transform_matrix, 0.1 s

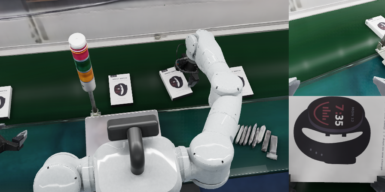R 556 -286 23, 2 14 -99, 97 23 5, 79. L 254 401 258, 74 -33 -59, -41 -91 -1, 79. Camera -307 17 1288, 53 -7 -85, -12 -99 0
right matrix: -0.234 0.972 0.015 0.556 0.964 0.230 0.137 -0.286 0.130 0.046 -0.990 0.023; gripper: 0.079
left matrix: 0.533 -0.406 0.742 0.254 -0.242 -0.914 -0.326 0.401 0.811 -0.006 -0.585 0.258; gripper: 0.079

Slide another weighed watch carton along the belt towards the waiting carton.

right matrix: -0.253 0.967 0.012 0.554 0.958 0.249 0.144 -0.268 0.137 0.048 -0.989 0.024
